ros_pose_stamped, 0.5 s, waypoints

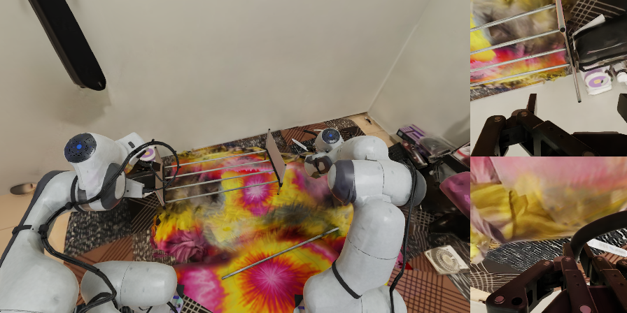R 723 -382 104, 48 -16 -86, 31 95 -1, 14. L 353 364 391, 48 1 -88, 0 100 1, 88. Camera -117 6 1064, 63 4 -77, 7 -100 0
right_pose: {position: {x: 0.7232, y: -0.3821, z: 0.1040}, orientation: {x: 0.149, y: 0.954, z: -0.045, w: 0.256}}
right_gripper: {position: 0.0142}
left_pose: {position: {x: 0.3526, y: 0.3636, z: 0.3906}, orientation: {x: 0.000, y: 0.968, z: 0.003, w: 0.249}}
left_gripper: {position: 0.0879}

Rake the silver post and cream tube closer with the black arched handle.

right_pose: {position: {x: 0.8346, y: -0.5425, z: 0.0829}, orientation: {x: 0.115, y: 0.955, z: -0.038, w: 0.269}}
right_gripper: {position: 0.0005}
